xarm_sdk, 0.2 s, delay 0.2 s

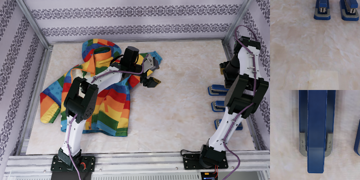R 375 -446 118, 0 0 -100, -100 0 0, 73. L 394 -105 144, 0 -92 -39, -100 -1 2, 84. Camera -150 8 953, 49 1 -87, -2 -100 -1
right.set_servo_cartesian([374.8, -446.2, 118.0, 179.8, 0.0, -90.2])
right.set_gripper_position(650)
left.set_servo_cartesian([394.3, -105.2, 144.4, 176.9, -67.1, -86.7])
left.set_gripper_position(748)

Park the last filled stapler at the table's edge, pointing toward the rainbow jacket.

finish()
